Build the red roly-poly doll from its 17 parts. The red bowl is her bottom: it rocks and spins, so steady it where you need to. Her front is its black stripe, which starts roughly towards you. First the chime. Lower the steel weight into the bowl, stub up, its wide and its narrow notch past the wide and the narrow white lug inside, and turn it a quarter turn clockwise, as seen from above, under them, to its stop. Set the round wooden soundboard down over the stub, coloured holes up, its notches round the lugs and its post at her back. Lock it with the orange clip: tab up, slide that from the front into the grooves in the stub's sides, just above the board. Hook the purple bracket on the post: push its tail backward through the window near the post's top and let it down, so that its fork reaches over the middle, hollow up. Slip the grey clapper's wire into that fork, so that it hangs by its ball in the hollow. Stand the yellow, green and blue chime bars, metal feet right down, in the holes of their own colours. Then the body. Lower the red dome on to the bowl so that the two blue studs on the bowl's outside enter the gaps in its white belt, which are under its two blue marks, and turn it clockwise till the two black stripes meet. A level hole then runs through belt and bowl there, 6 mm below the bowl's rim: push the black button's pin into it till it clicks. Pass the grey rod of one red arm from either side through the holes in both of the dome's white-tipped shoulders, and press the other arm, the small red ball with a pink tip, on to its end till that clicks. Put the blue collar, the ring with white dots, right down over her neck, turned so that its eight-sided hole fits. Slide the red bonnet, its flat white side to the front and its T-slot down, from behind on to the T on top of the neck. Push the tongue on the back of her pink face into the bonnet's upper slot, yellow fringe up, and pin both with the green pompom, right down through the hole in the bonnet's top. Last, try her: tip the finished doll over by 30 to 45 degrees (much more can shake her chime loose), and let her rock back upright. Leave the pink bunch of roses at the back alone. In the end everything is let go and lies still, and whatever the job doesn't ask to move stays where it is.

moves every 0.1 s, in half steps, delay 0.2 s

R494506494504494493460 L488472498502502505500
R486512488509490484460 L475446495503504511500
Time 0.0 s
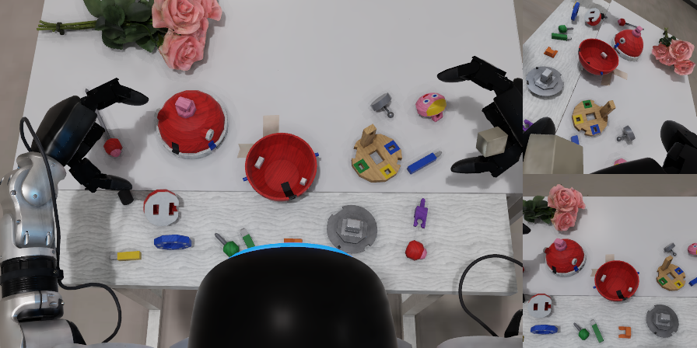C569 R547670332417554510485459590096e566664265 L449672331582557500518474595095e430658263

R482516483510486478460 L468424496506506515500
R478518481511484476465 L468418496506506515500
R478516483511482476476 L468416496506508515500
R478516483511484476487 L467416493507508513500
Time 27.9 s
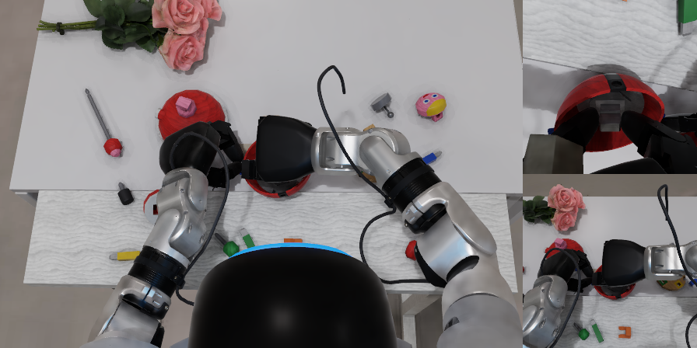C569 R494699330494597525402499482019e543659291 L478703334562578505499494600000e449668268

R495496502
R497496501
R497496501
R497496501
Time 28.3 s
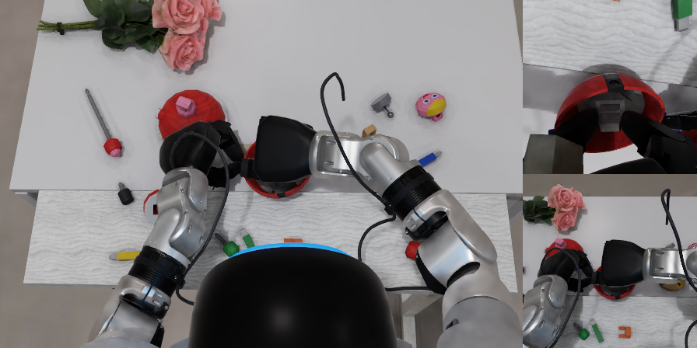C569 R494699330496597525401499488019e543661289 L478703334562578505499494600000e449668268

R496496500
R497496501
R497498501
R497498501
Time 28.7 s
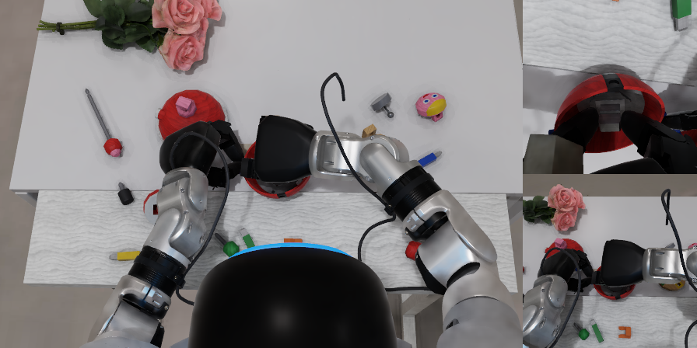C569 R494699330496597525401499488019e543661289 L478703334562578505499494600000e449668268

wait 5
R501500498
R503502499
R504502497
R505504496
R505504496
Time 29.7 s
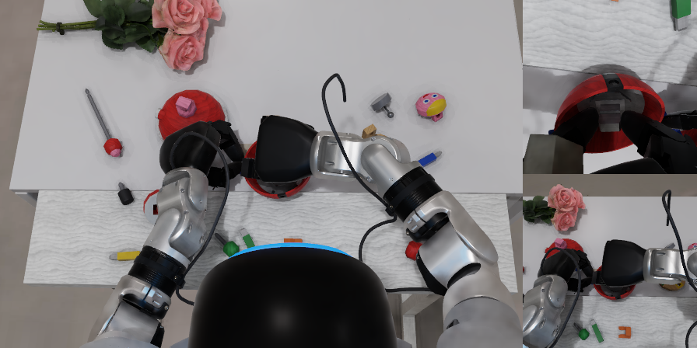C569 R494699330495597525401498489019e543661289 L478703334562578505499494600000e449668268

R503504495
R503504495
R502504497
R502504497
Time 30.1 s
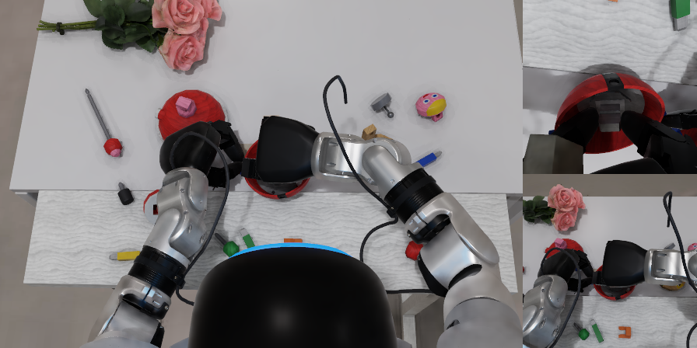C569 R494699330494597525401497489019e544661289 L478703334562578505499494600000e449668268

R502504497
R502504497
R502504497
R502502497
R502502497
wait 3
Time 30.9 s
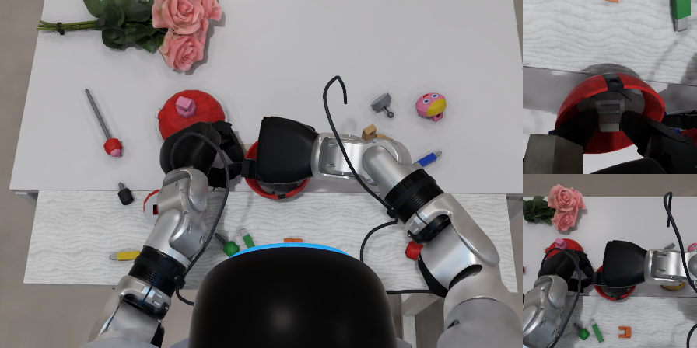C569 R494699330495597525401498489019e544662288 L479703334562578505499495600000e449669268

L495500502
L492500502
R501504498 L492500502
R503504499 L492498502
R504504497 L491498504
R506506497 L491498504
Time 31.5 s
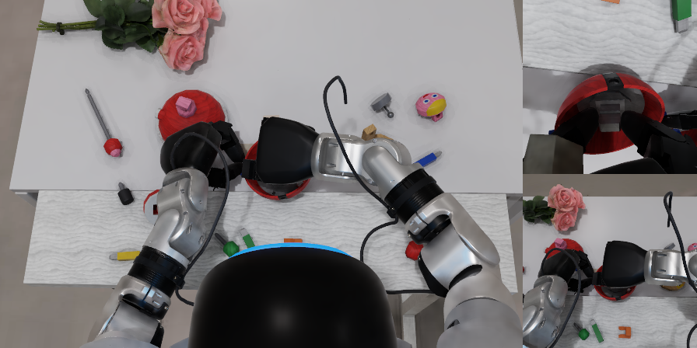C569 R494699330495597525401498488019e544662288 L479703334563578504500494600000e449668268

R505506498 L491498504
R504506497 L494498503
R503506499 L496498503
R503506499
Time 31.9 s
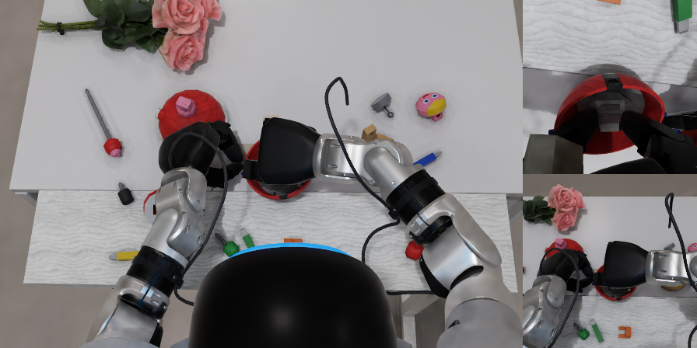C569 R495699329494597526401497488019e544662288 L478703334562578504500495600000e449668268

R504506497
R503504499
R503504499
R503504499
